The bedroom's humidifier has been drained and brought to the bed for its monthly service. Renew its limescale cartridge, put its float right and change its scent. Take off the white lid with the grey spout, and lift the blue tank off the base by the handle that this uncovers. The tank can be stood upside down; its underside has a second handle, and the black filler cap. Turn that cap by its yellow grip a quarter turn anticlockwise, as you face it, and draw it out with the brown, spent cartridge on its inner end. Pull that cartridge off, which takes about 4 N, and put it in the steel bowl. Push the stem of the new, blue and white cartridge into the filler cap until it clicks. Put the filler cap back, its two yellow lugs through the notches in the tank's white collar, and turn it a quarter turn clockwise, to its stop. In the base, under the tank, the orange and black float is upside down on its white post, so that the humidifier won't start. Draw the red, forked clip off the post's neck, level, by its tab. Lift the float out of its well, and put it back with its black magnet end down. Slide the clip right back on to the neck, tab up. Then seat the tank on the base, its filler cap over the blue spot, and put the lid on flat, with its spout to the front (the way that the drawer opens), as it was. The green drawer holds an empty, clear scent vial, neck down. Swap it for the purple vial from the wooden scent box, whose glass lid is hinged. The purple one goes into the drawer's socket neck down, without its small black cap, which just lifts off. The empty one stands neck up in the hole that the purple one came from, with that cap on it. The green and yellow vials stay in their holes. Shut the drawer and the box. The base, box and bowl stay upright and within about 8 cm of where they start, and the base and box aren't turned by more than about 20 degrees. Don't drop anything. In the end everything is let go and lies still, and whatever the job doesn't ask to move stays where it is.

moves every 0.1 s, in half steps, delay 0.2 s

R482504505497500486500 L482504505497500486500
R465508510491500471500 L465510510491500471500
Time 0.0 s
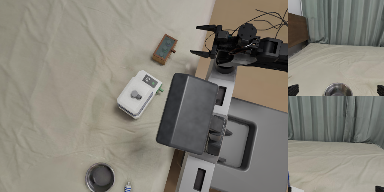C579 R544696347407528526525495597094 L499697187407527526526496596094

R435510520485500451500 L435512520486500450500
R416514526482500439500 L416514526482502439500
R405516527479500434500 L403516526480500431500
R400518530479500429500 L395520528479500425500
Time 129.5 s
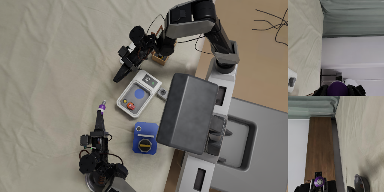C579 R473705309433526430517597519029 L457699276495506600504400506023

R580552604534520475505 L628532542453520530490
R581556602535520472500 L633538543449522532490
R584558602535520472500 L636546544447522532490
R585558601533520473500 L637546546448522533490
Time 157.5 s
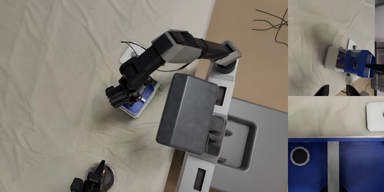C579 R488720296499600501558500582010 L461702229520564574518423562020

R500546504
R496550502
R498534501
R501516502
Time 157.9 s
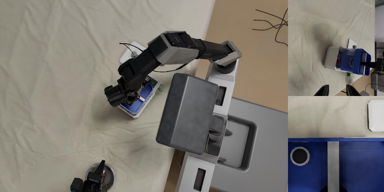C579 R487727296500600501557500582010 L461702229520564574518423562020

hold
hold
hold
hold
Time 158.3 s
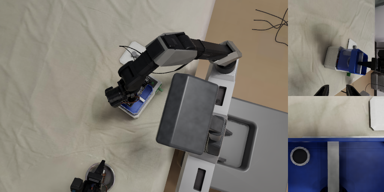C579 R488729296501600501557499582010 L461702229520564574518423562020

hold
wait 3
R503510501
R506518503
R509520504
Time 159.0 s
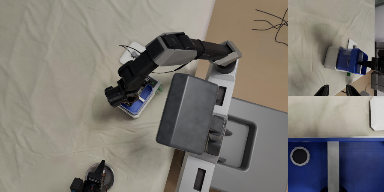C579 R487729296500600500557500582010 L461702229520564574518423562020

R506516503
R504508503
R504504500
R504504500
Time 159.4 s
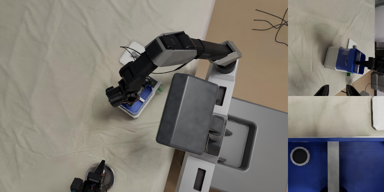C579 R487732297500600500557500582010 L461702229520564574518423562020

R504504500
R504504500
R504504500
R504504500
R504504500
R503504501
hold
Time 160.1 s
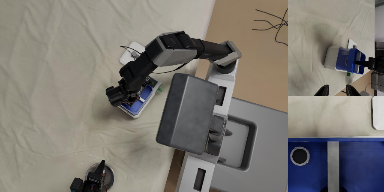C579 R487732297500600500557500582010 L461702229520564574518423562020

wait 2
R503502501498500501521
R502500499498500501521
R501498502500500500516
R496496500
R492468498
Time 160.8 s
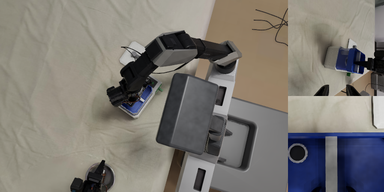C579 R488733297501600500557500582029 L461702229520564574518423562020

R489440497498500505500
R490440499
R497454504499500503500
R502474517
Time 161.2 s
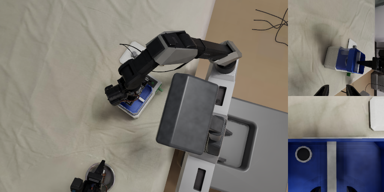C579 R487725297499600499557501582029 L461702229520564574518423562020

R503488526
R506496565502502499500
R506498602
R503498633502506499505
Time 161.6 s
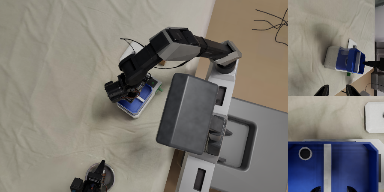C579 R488723302501600500556499583029 L461702229520564574518423562020

R500494649501508502505
R497504652501508502506
R501512650501506502500
R504546632500504500505
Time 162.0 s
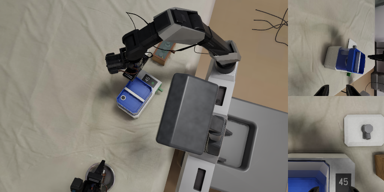C579 R488724328501600500556499583034 L461702229520564574518423562020

R509574620
R513606582500504496505
R514626554501502493500
R504604520501498497500
